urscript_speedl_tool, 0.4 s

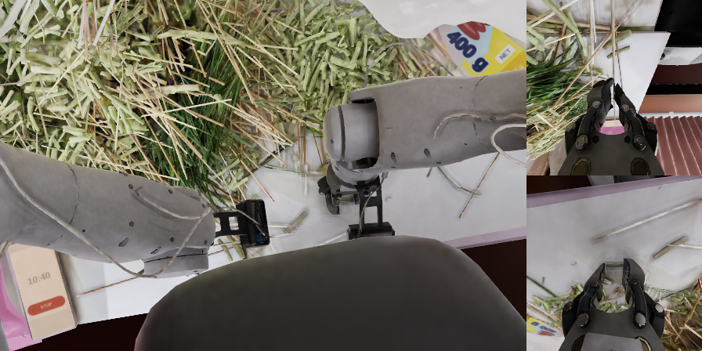R 138 1018 129, 2 97 -26, -100 0 -9, 29. L -110 976 46, -1 100 -2, 15 -2 -99, 1. Camera 1033, 0 99 17, 100 0 0

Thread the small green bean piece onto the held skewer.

speedl(in_tool([-0.003, -0.072, -0.081, -0.31, -0.18, 0.57]), a=5) # right
rq_move(217) # right
speedl(in_tool([0.000, 0.000, 0.000, 0.00, 0.00, 0.00]), a=5) # left
rq_move(255) # left
